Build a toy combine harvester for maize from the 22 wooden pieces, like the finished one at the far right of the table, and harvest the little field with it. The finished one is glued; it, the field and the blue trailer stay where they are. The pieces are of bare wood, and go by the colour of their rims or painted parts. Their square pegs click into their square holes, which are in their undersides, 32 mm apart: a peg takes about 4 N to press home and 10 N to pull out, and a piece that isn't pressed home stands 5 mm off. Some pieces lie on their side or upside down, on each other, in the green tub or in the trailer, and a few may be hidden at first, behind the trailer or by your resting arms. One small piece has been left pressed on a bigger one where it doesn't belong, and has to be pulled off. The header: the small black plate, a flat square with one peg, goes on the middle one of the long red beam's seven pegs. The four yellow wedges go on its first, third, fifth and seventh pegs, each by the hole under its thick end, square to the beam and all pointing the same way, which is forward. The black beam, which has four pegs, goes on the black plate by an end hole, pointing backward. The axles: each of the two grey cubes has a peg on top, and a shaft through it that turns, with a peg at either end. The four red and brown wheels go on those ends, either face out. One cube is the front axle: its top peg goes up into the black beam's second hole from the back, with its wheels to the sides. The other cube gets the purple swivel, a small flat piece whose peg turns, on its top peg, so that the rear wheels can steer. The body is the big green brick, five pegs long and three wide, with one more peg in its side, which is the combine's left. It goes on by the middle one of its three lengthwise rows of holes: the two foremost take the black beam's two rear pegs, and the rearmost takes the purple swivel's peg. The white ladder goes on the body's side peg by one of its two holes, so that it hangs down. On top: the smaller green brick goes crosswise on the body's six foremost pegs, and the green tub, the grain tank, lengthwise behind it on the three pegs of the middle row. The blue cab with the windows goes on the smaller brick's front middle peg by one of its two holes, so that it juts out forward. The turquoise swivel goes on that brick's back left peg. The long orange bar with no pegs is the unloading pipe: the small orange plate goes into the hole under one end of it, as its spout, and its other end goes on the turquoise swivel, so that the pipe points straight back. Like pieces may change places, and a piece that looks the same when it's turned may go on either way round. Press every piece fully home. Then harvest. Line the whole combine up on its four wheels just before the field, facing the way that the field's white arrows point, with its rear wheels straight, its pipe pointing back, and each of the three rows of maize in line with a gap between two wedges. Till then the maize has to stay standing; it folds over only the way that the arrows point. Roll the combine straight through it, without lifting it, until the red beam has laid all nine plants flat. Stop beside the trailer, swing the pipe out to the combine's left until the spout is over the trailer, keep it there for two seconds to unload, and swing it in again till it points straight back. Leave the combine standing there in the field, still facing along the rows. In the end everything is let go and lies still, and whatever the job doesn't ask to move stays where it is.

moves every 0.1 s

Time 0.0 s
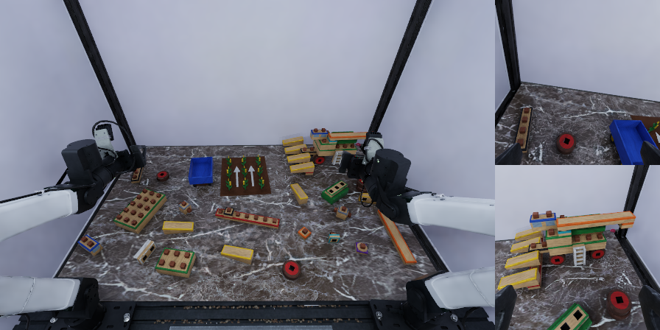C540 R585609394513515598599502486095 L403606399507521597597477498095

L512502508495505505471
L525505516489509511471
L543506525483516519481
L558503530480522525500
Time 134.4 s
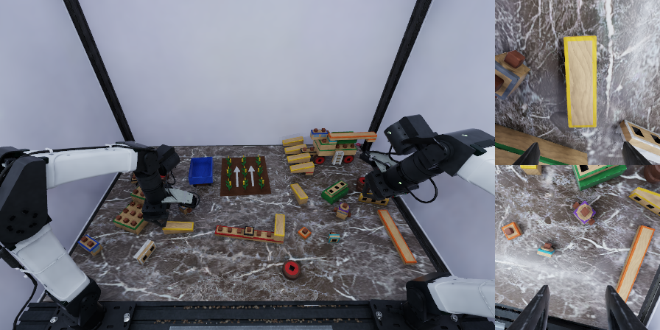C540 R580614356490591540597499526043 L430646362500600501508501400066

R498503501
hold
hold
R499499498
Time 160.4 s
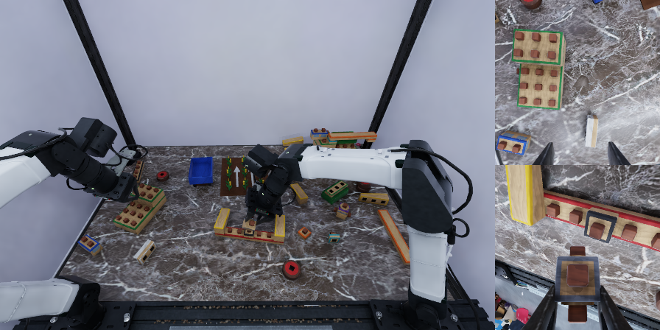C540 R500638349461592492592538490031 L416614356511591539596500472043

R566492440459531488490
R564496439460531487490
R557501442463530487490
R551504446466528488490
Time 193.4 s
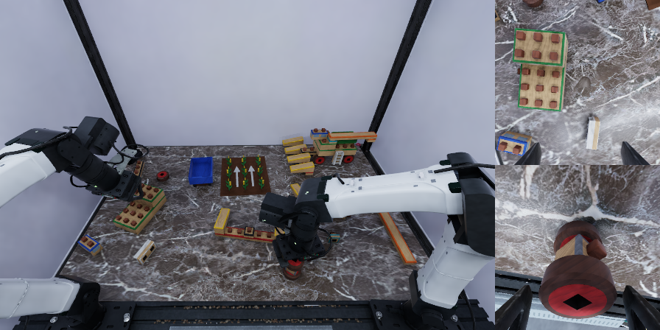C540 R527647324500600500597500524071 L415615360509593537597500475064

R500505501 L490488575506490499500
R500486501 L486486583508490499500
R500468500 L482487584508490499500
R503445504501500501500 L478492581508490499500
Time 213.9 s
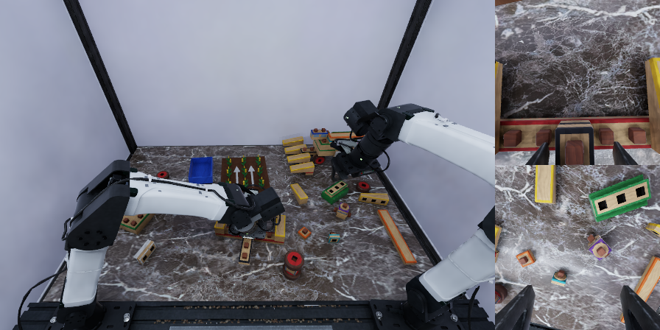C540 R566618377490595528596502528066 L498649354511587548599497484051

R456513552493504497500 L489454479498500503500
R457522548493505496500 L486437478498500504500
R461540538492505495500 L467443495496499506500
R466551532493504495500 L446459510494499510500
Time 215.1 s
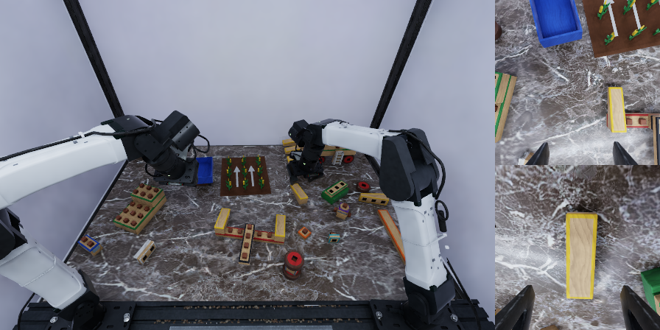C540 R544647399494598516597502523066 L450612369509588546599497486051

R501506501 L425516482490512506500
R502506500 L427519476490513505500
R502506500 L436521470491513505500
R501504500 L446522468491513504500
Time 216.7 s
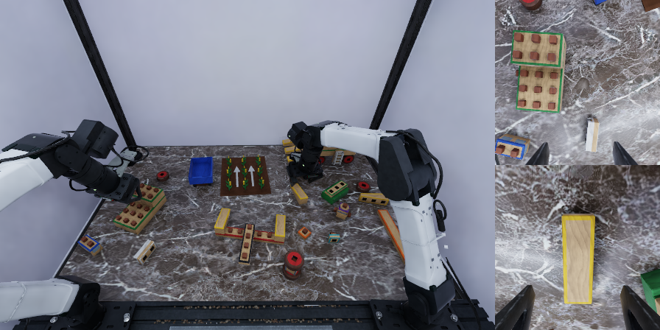C540 R545648399496599516598500522066 L416615357511591539596500473051

hold
hold
hold
R501510502
R502521504501500500500
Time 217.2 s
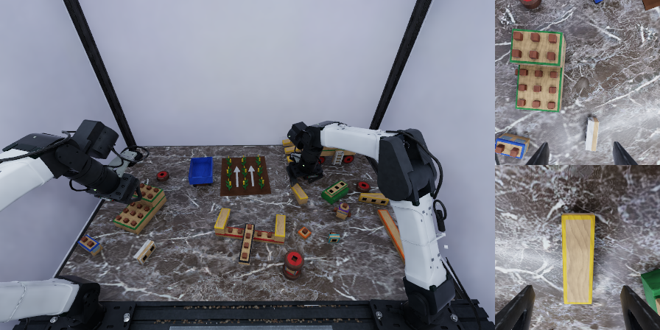C540 R545649399496599516598500522066 L416616357511591539596500473051

R501531507
R500536511
R498531514
R498526513
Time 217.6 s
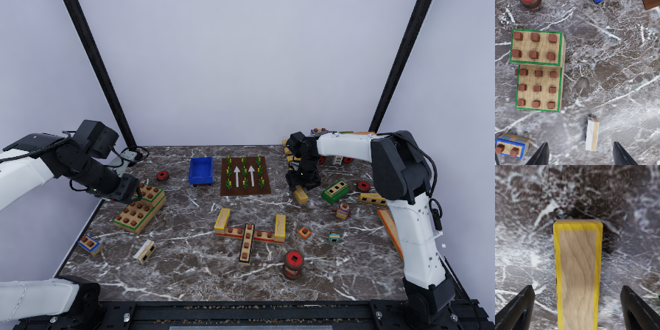C540 R545659399497599515598500522066 L416616357511591539596500473051

R498515511
R499507509
R500503508
R500503506
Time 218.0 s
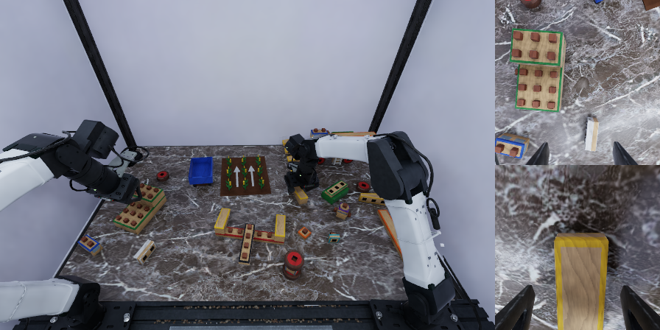C540 R544661400496599516598500522066 L416616357511591539596500473051

R501503505
R501503504
R501503504
R501502503
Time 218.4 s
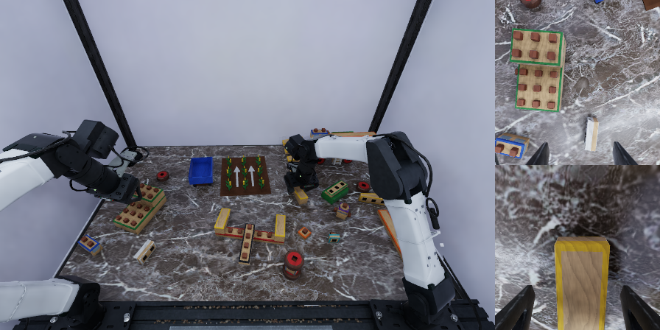C540 R544661401496599517598500522066 L416616357511591539596499473051

R502501503
R502500503
R501499502
R500498501
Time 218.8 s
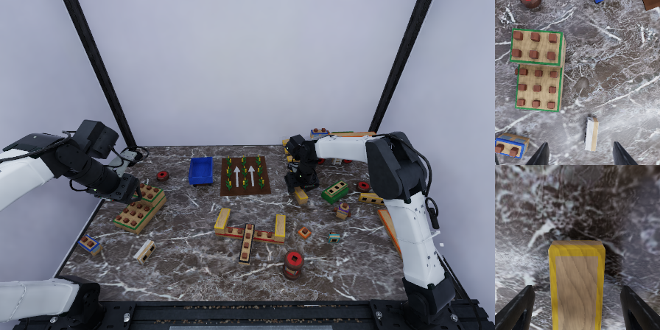C540 R544662401496599517598500522066 L416616357511591539596499473051

hold
hold
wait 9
R500499501500501500460
R500499501500501500460
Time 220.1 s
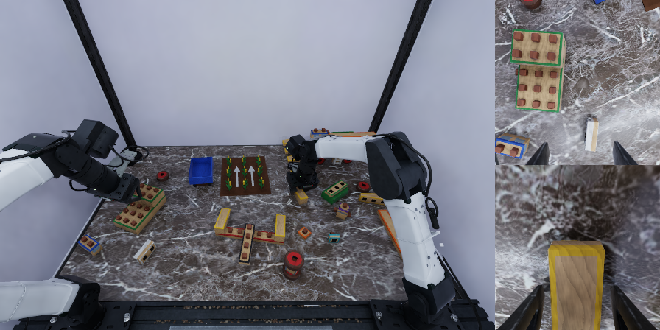C540 R544662402496598517597500522041 L416615357511591539596499473051

R500499501500501500460
R500500500500500500469
R500501499499500500470
R500501499499500500470
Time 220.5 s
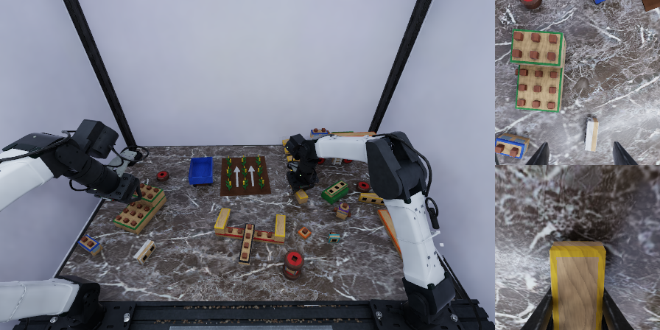C540 R544661402496598517597500522031 L416615357511591539596499473051

hold
hold
R500502498
R501501498
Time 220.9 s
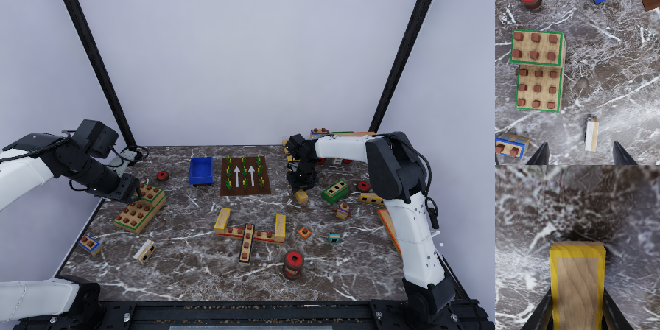C540 R544661402496598517597500522031 L416615357511591539596499473051

R498485497500501500490
R495468496
R476460482500507500490
R459458468499512501490
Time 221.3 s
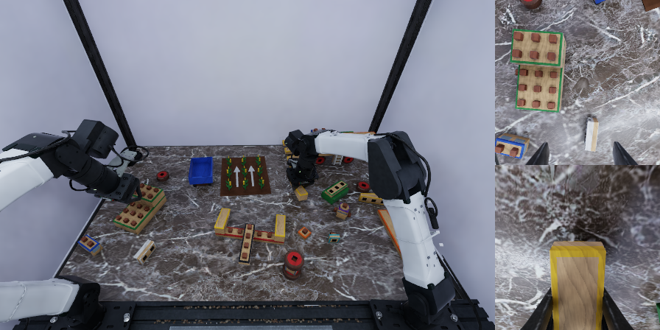C540 R544657402497599516598500521031 L416615357511591539596499473051

R445466449499516501490
R440472439498519501490
R447476437500524501490
R454475440502527501490
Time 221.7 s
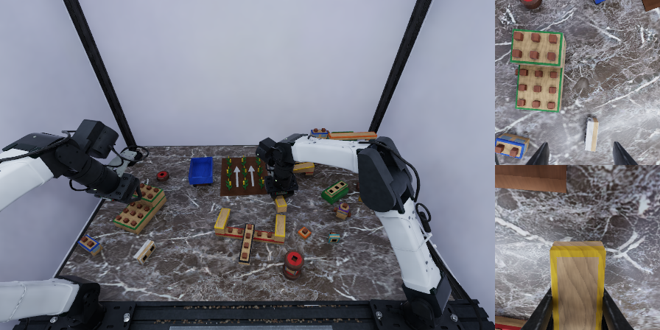C540 R521653383500599513600499510031 L416615357511591539596499473051

R462476444504527501490
R468475447505526502490
R479482463505521503490
R489489478505517503490
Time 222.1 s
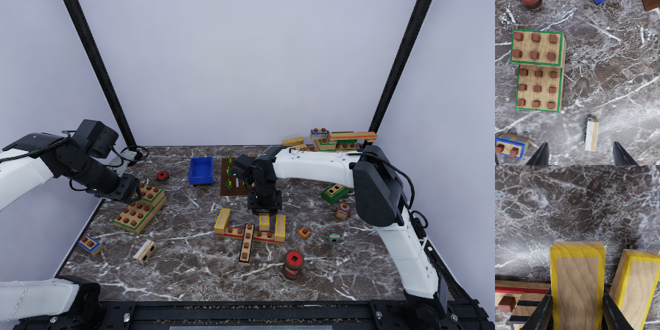C540 R508651365503599514600498493031 L416615357511591539596499473051

R498494490504513502490
R503498496504510501490
R502500495503506501490
R501500495503504501490
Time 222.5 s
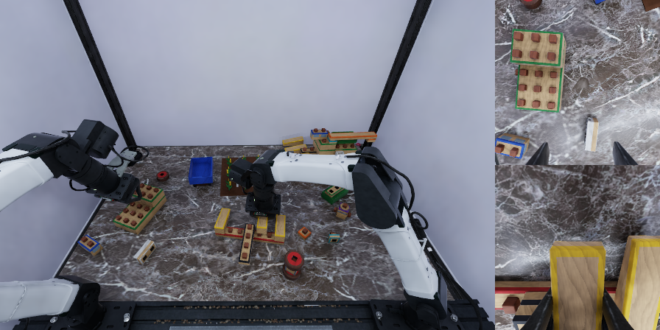C540 R508652364504599514599498485031 L416615357511591539596499473051

R499497496503503501490
R500496497503502501490
R501495498503502501490
R502495499503502501490
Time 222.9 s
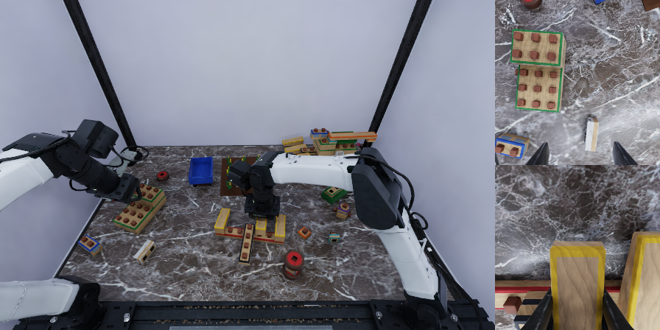C540 R508653363504599515599499484031 L416615357511591539596499473051

R502495499
R503495498
R502494498
R500493500
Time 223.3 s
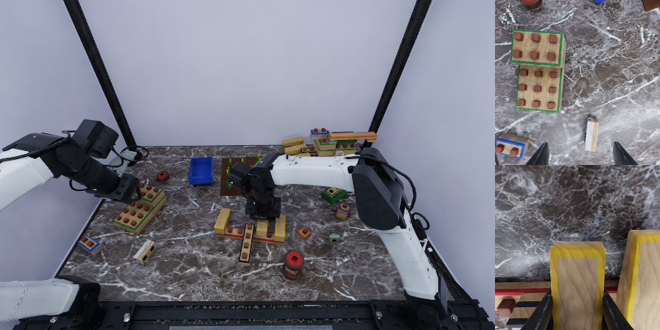C540 R509654363505599515599498483031 L416615357511591539596499473051

R499493501
R500496501
hold
R501502499
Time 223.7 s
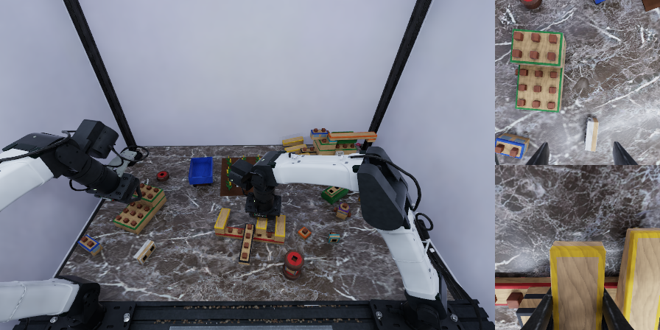C540 R508651363503598517598500482031 L416615357511591539596499473051

R501502500
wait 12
R498504500
R496507500
R495509501500499500490
R494511501
R494511501
R495510501
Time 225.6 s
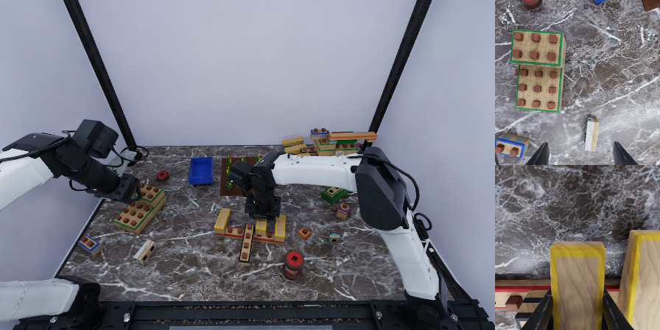C540 R508652363503598517598500482031 L416615357511591539596499473051

R496507501
R496506501
R496505501
R496505500
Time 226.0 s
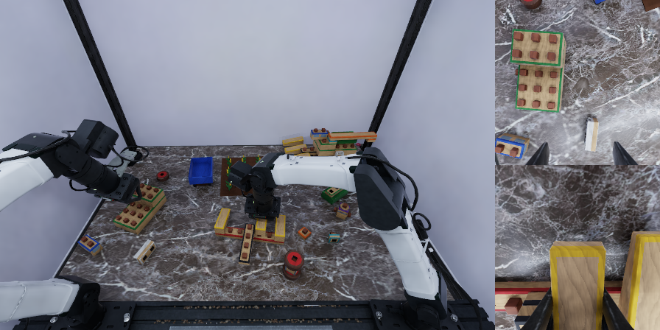C540 R508653363503598517598500482031 L416615357511591539596499473051

R496505500
R497503500
R497501500
R497498500
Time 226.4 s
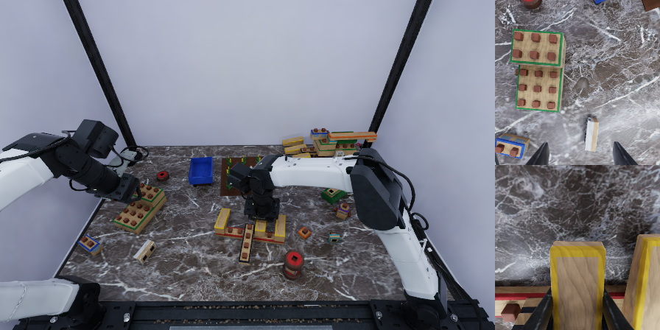C540 R507655363504598517598499483031 L416615357511591539596499473051

R498498500
R499498500
R499498501
R499498501
R499498501
hold
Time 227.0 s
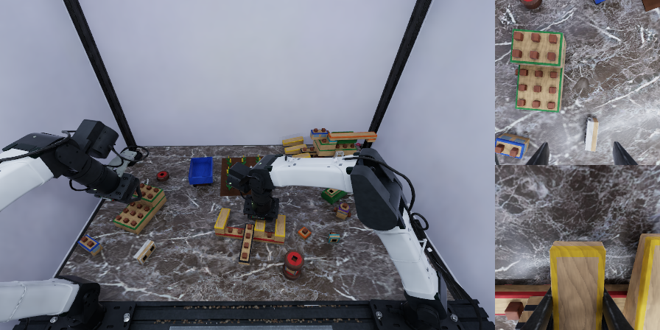C540 R507654363503598517599500483031 L416615357511591539596499473051

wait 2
R501502500
R501504500
R501503500
R501503500
R501503500
R501503499
R501503500
R501503500
R501503500
R501503499
R501503499
R501503500
R501503499
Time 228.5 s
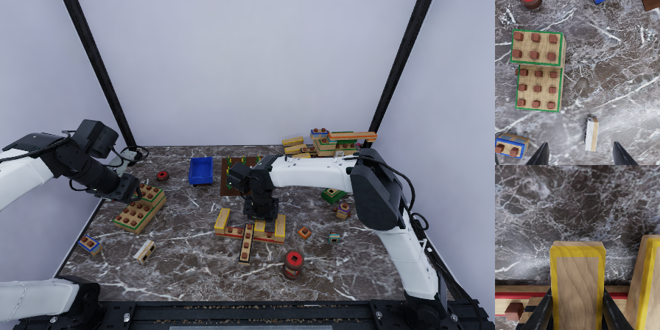C540 R506654364503598518599500483031 L416615357511591539596499473051

R501502499
R501502499
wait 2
R501503499
R501505499
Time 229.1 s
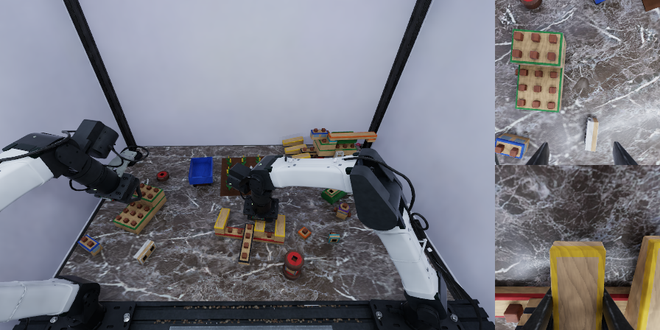C540 R506655364502598518599501483031 L416615357511591539596499473051

R501504499
R501503499
R501502500
R501502500
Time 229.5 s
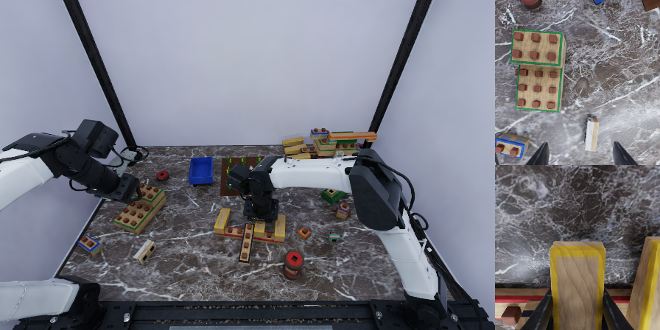C540 R506656363502598518599501483031 L416615357511591539596499473051

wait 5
R501501500
R501502500
R501503501
R502503501
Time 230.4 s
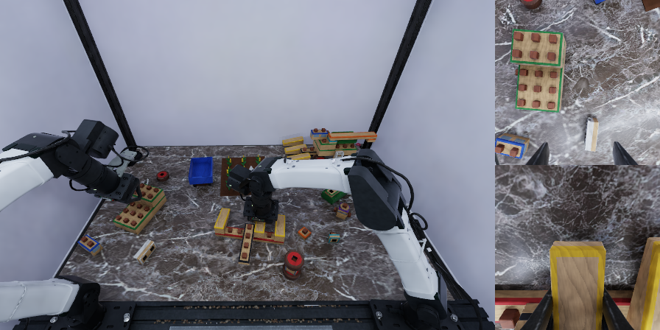C540 R507656363503598517599500483031 L416615357511591539596499473051

R504509500498500498490
R505514498498499497490
R507520496497499496490
R509525494496499494490
R509524495496499494490
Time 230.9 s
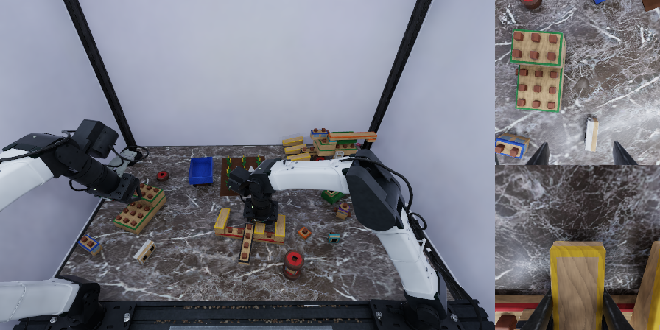C540 R507658363503598517599500483031 L416615357511591539596499473051

R508520495496499495490
R509520495496499495490
R509520494496499495490
R504507497498499497490
R500494500499499500490
R500494499
R500495500
R499495500
R499495500
R499495500
R499495500
R499495500
R499495500
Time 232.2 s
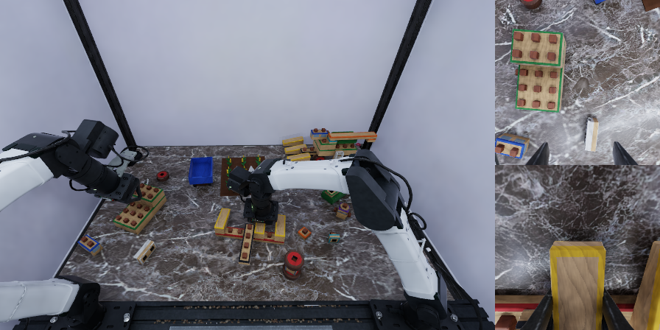C540 R507658363503598517599500484031 L416615357511591539596499473051

R499495500
R499496500
R498496501
R498497502
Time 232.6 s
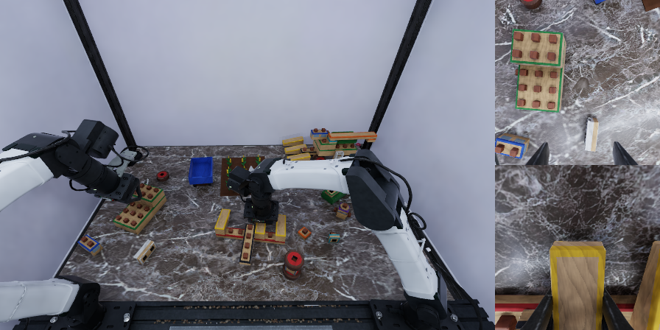C540 R507657363504599516599499485031 L416615357511591539596499473051

R498497502
R498497502
R498498502
R498498502
R498498502
R498498501
R498498501
R499498501
R499498501
R499498501
R499498501
R499498501
R499498501
R499500501501501501521
R499502500501500501521
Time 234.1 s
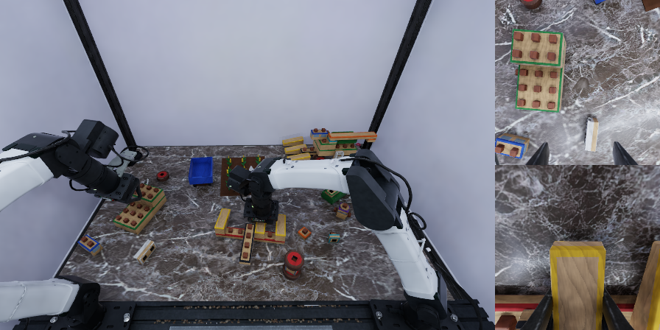C540 R507657363503599516599499485040 L416615357511591539596499473051

R499502500501500501520
R501502499
R503484495
R503466492
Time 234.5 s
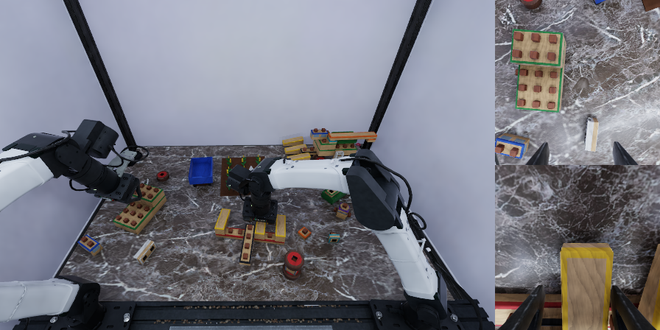C540 R506657364501598517599501485051 L416615357511591539596499473051

R506443490
R511425488
R534428484500499497500
R554440480500498494500
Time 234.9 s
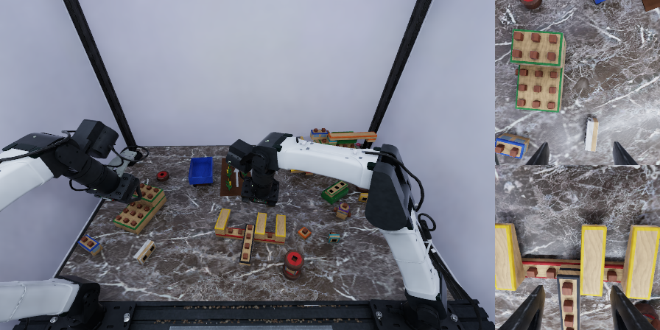C540 R505634364495597522598509485051 L416615357511591539596499473051

R576463474501497492500
R586480475502496490500
R590499475503495490500
R584506478505494491500
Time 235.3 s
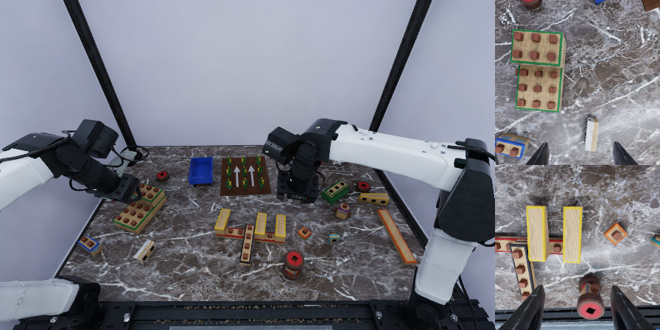C540 R530622355497597523599506487051 L416615357511591539596499473051

R578516477507493492500
R573522477508493493500
R567534477508493493500
R563542478507494493500
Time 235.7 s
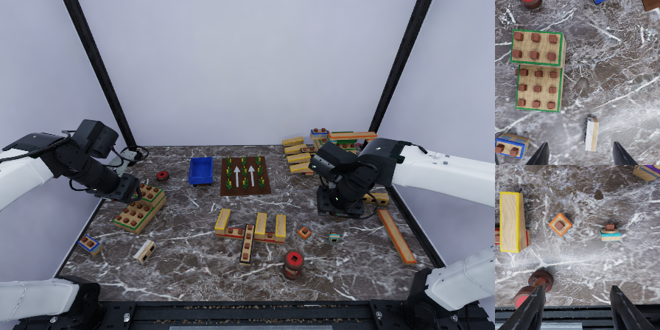C540 R553626346497596530599505491051 L416615357511591539596499473051

R544554487506495493500
R528561494504496493500
R512556505503497494500
R505548511502498496500
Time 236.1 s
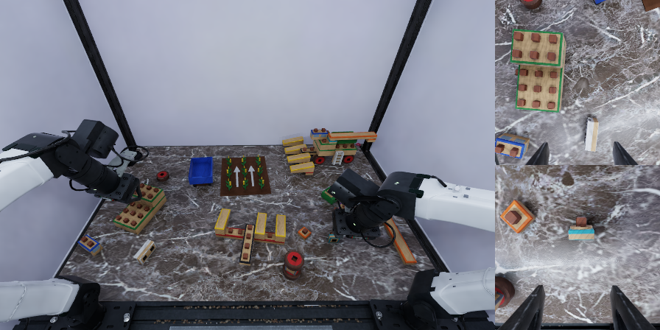C540 R563640342498595532600504494051 L416615357511591539596499473051

R502531511502498497500
R502521508502498497500
R502514502501498496500
R505514499500499495500
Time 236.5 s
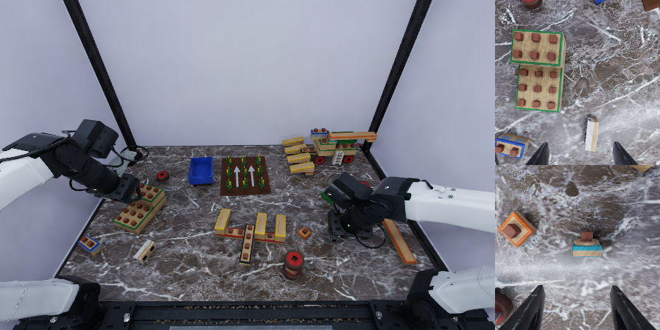C540 R561644345497594535600505495051 L416615357511591539596499473051

R507515497499499494500
R508515497499499494500
R508514497498499494500
R506509498499500496500
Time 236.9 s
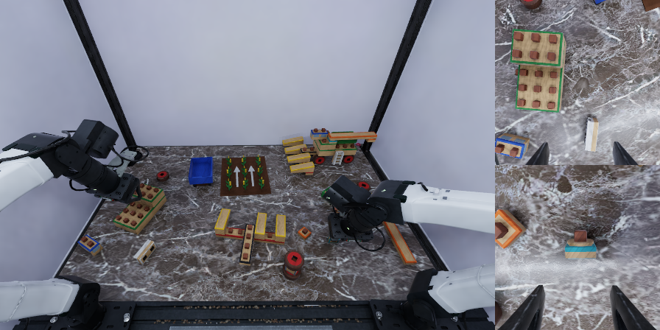C540 R563647344501594533600501495051 L416615357511591539596499473051

R503503499
hold
hold
hold
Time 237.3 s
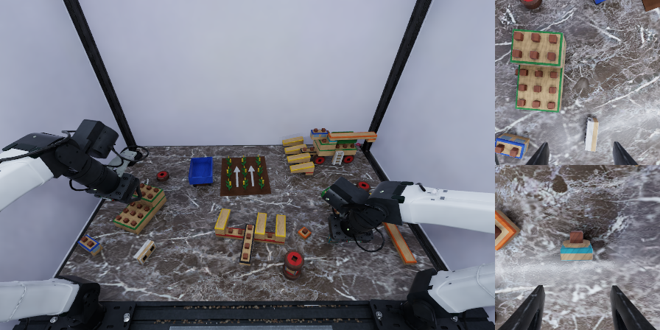C540 R563647344502594534600500495051 L416615357511591539596499473051

hold
R500505501500500500515
R500510503500499501515
R500517506500499501509
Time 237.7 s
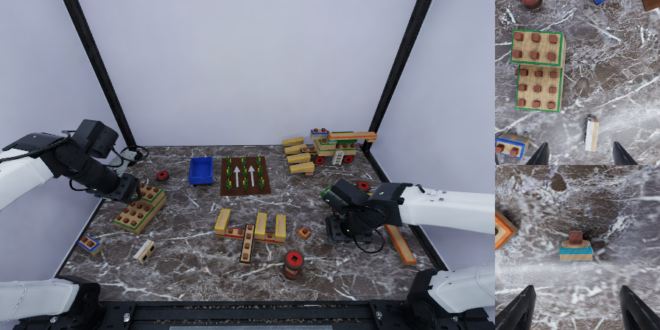C540 R564649344502594534600500495065 L416615357511591539596499473051

R499522509
R497524511
R496525513
R494520513
